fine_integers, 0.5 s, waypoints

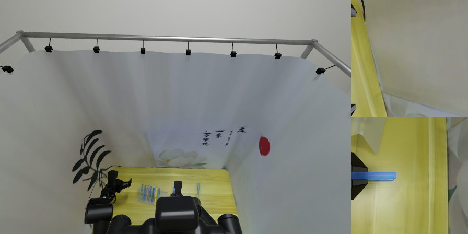R 287 -15 62, 50 11 -86, 5 -99 -10, 11. L 363 325 220, 79 -23 -57, -28 -96 0, 107. Camera -53 22 1297, 66 -3 -75, -1 -100 3
28696,-1466,6173,-29281,-275,-7813,1075,36306,32453,21985,26458,-3767,13948,10660

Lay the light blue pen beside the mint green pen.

29633,-11280,6561,-29602,2499,-8085,0,36306,32454,21985,26459,-3767,13948,10660
